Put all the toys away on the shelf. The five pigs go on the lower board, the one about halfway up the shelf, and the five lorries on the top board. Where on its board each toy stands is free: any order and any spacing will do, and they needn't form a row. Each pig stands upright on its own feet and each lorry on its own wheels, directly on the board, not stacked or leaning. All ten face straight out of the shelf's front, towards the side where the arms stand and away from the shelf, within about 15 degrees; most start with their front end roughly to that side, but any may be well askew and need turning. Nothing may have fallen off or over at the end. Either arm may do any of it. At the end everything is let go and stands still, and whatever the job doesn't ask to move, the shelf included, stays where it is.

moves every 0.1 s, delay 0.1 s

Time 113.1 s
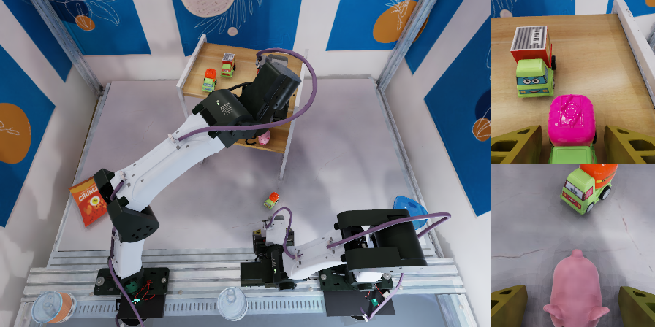C560 R519708310494562578600500508061 L515622368520551583597502475048

R501500500500501500490 L498495497
R501500500500501500490 L497495497
R500500500500501500490 L497495498
R500499500500501500490 L498496498
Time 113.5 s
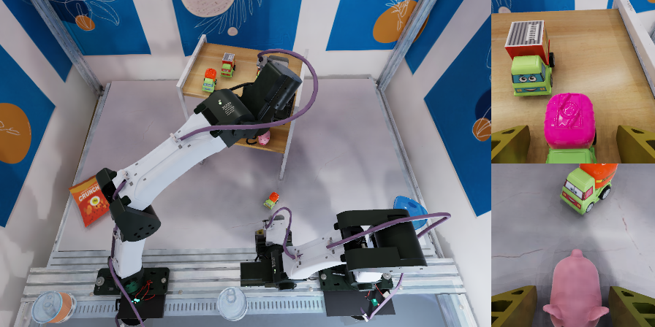C560 R519708310494562578600499508046 L515623368520552583597502475057

R500499500500501500490 L499495498
R500499500500501500490 L499495499
R500499500500500500490 L499496499
R499499500500500500490 L500498499
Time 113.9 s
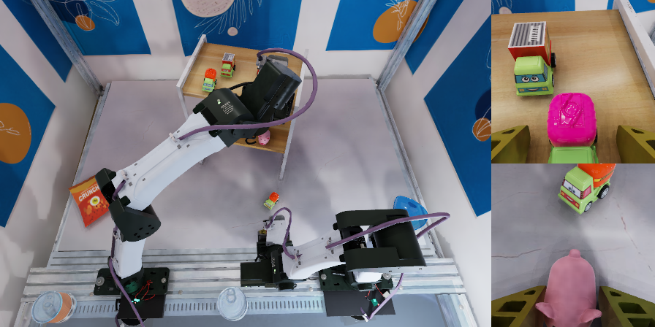C560 R519708310494562578600500507033 L515622368520552583597502475057

R499499500500500499490
R499499500500500499495
R499499500500500500495
R500495499500500500495 L497494493
